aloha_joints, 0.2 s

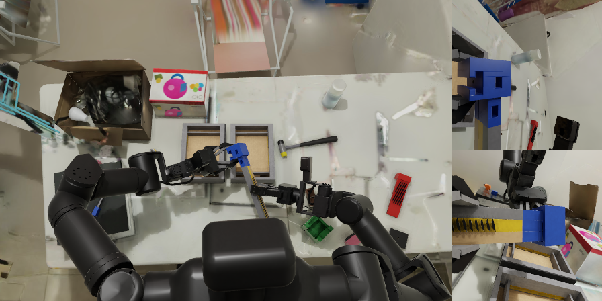R joints 12 -44 16 -115 -87 43 14, 300 -69 178, 28 91 -30, 29 -38 -88, 50. L joints 104 139 50 -91 53 -32 5, 419 3 178, 35 -89 -30, -93 -31 -17, 42. Camera 36 23 1308, 33 0 -94, -3 -100 -1
[1.808, 2.420, 0.866, -1.593, 0.933, -0.552, 0.089, 0.39, 0.205, -0.761, 0.273, -2.001, -1.511, 0.747, 0.248, 0.47]

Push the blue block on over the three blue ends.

[1.810, 2.419, 0.862, -1.603, 0.925, -0.548, 0.094, 0.00, 0.205, -0.761, 0.274, -2.002, -1.511, 0.747, 0.248, 0.08]
